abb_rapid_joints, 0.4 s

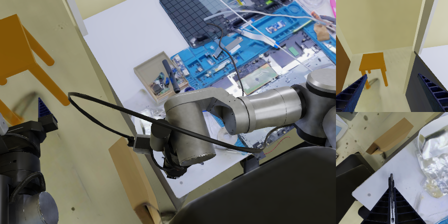R joints -55 -37 60 -112 -54 91 -66, 293 -63 28, 8 11 -99, 82 -58 0, 9. L joints -9 9 6 -115 18 41 98, 537 228 174, 96 -14 -26, -14 -99 1, 103. Camera 142 32 821, 33 -16 -93, -45 -89 0
T_ROB_R: MoveAbsJ [-54.8,-36.7,59.8,-112.4,-53.9,91.3,-65.9], vmax, fine, tool0;
T_ROB_R: g_MoveTo 8.5;
T_ROB_L: MoveAbsJ [-8.9,9.4,6.5,-114.9,18.4,41.5,97.7], vmax, fine, tool0;
T_ROB_L: g_MoveTo 103.4;

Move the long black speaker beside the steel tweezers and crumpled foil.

T_ROB_R: MoveAbsJ [-54.2,-36.5,60.4,-111.5,-53.2,90.4,-66.4], vmax, fine, tool0;
T_ROB_R: g_MoveTo 0.0;
